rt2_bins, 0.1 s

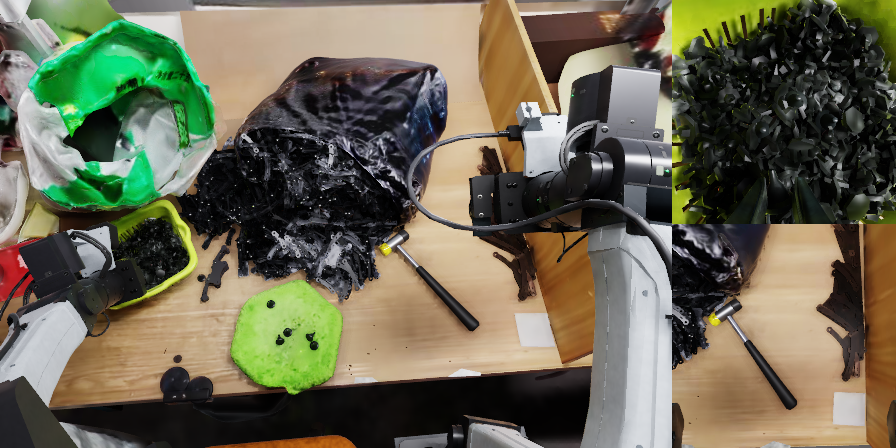R 278 -272 305, 46 -1 -89, -2 -100 0, 98. L 341 320 62, 60 -1 -80, 17 -97 14, 14. Camera 15 -33 774, 48 -3 -88, -8 -100 -2

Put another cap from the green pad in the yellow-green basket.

0 128 128 128 128 128 128 0 120 123 137 128 129 128 162
